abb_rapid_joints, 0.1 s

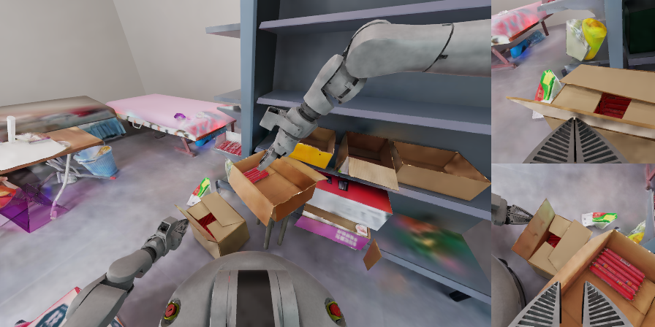R joints 68 -54 -104 -119 86 -59 17, 500 -39 653, 25 42 -87, 94 -32 12, 29. L joints 88 25 -8 -118 -6 21 -10, 471 308 332, 84 -13 -52, -29 -93 -24, 0. Base. Camera 38 24 987, 81 0 -58, 0 -100 0
T_ROB_R: MoveAbsJ [67.9,-54.3,-104.1,-118.8,86.0,-59.4,17.4], vmax, fine, tool0;
T_ROB_R: g_MoveTo 29.1;
T_ROB_L: MoveAbsJ [87.7,25.3,-8.2,-118.1,-6.2,20.5,-10.1], vmax, fine, tool0;
T_ROB_L: g_MoveTo 0.0;
Set_base [0.0,0.0,0.0];

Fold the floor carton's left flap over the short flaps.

T_ROB_R: g_MoveTo 30.3;
T_ROB_L: MoveAbsJ [84.2,23.5,-5.6,-117.4,-6.2,21.1,-8.6], vmax, fine, tool0;
